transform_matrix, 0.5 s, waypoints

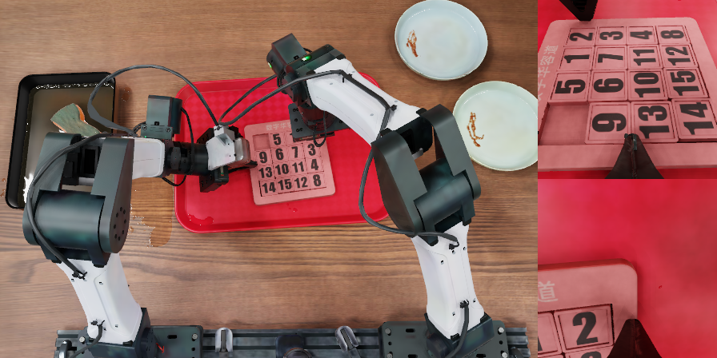R 384 -72 32, 6 -20 -98, 10 -97 20, 0. L 322 67 27, 8 -85 -51, -100 -9 0, 0. Camera 14 28 918, 30 0 -95, -2 -100 -1
right matrix: 0.994 0.097 0.058 0.384 0.106 -0.974 -0.198 -0.072 0.037 0.203 -0.978 0.032; gripper: 0.000
left matrix: 0.047 -0.996 0.077 0.322 -0.512 -0.090 -0.855 0.067 0.858 0.000 -0.514 0.027; gripper: 0.000

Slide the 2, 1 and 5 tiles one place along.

right matrix: 0.993 0.095 0.067 0.383 0.108 -0.968 -0.225 -0.071 0.044 0.231 -0.972 0.034
left matrix: 0.087 -0.993 0.082 0.318 -0.562 -0.117 -0.819 0.075 0.823 0.026 -0.568 0.011
